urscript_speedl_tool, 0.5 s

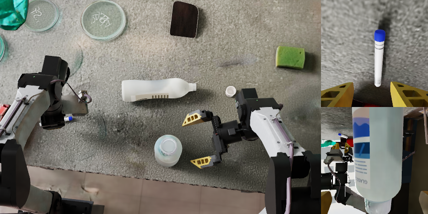R 82 925 162, -93 32 -18, 19 0 -98, 93. L -318 997 256, -24 97 -2, 22 3 -97, 39. Camera 1049, 0 96 27, 100 0 0

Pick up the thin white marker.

speedl(in_tool([0.005, -0.002, -0.004, 0.01, 0.00, 0.01]), a=5) # right
rq_move(0) # right
speedl(in_tool([0.001, 0.001, 0.001, -0.01, 0.00, 0.00]), a=5) # left
rq_move(148) # left
